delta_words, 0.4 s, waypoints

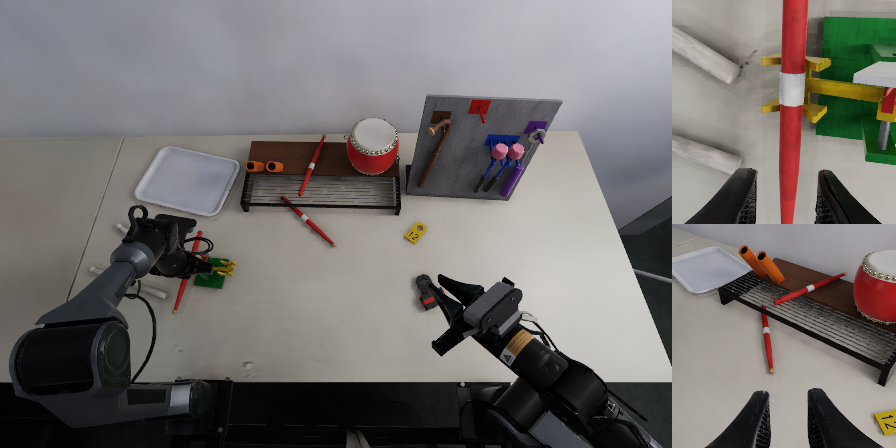R 163 583 175, -58 35 74, 79 0 62, 17. L -374 762 269, -22 98 3, 97 22 -11, 25. Camera 850, -2 89 45, 100 2 0

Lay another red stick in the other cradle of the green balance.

R right 0 tipaway 0 close 1 L right 82 up 23 tipaway 5 ccw 16 tipright 3 open 15
